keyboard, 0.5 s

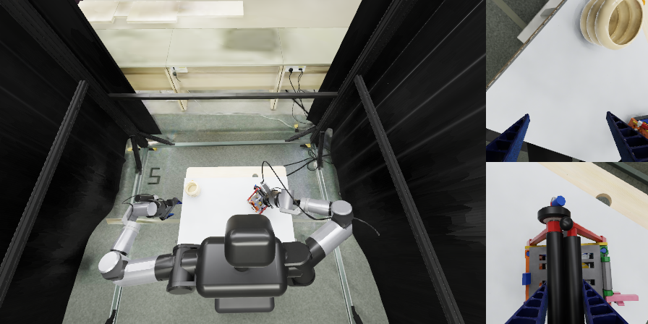R 147 1243 329, -34 86 38, 79 4 62, 36. L -407 1229 243, 27 93 24, 59 -36 72, 85. Camera 1440, 1 91 42, 100 -1 0

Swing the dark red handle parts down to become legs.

R> a12 s7 e1 x36
